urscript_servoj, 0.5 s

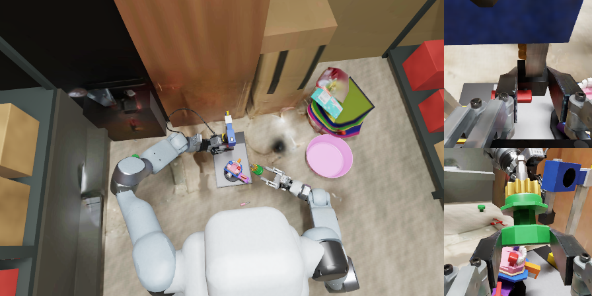R joints -80 67 34 76 18 37 -63, 363 -157 237, 55 83 -6, 83 -54 16, 42. L joints -3 -64 89 -53 -66 -24 38, 515 -38 198, 4 -86 -51, -100 -4 -2, 26. Camera 51 38 1493, 34 -2 -94, -11 -99 -1
servoj([-1.4049, 1.1740, 0.5934, 1.3327, 0.3192, 0.6480, -1.0997]) # right
rq_move(150) # right
servoj([-0.0536, -1.1257, 1.5497, -0.9277, -1.1469, -0.4221, 0.6690]) # left
rq_move(190) # left

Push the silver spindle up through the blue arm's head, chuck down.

rq_move(185) # right
servoj([-0.1078, -1.0775, 1.5520, -1.0348, -1.1439, -0.3741, 0.6347]) # left
rq_move(225) # left
